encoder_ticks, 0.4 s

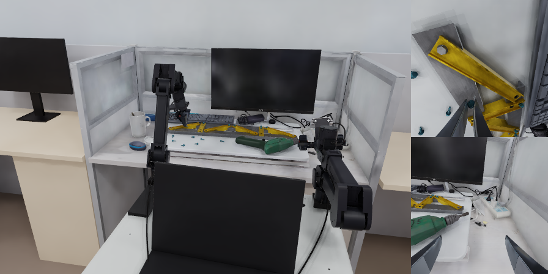R joints 6 2 2 -4 5 -6, 243 -293 111, 99 2 -11, 3 -99 11, 88. L joints 7 115 99 -61 9 -76, 435 324 50, 18 -13 -98, 97 -12 19, 9. Camera -964 -97 593, 90 20 -39, 22 -98 1
2118,2070,2069,1997,2100,1980,88,2124,3361,3171,1349,2154,1182,9

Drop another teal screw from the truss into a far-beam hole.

2118,2070,2069,1997,2100,1980,88,2031,3286,3069,1526,1997,1213,0
